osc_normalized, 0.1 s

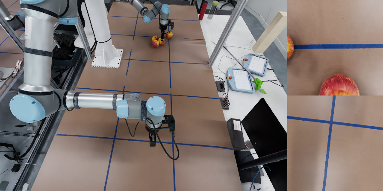R 434 -837 203, -1 -5 -100, 8 -100 5, 88. L 516 266 67, 0 0 -100, -2 -100 0, 87. Camera 399 -1114 996, -2 57 -82, 100 6 1

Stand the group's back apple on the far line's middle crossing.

[0.000, 0.000, 0.000, 0.000, 0.000, 0.000, -1.00, -0.001, -0.002, -0.032, 0.000, 0.000, 0.000, -1.00]
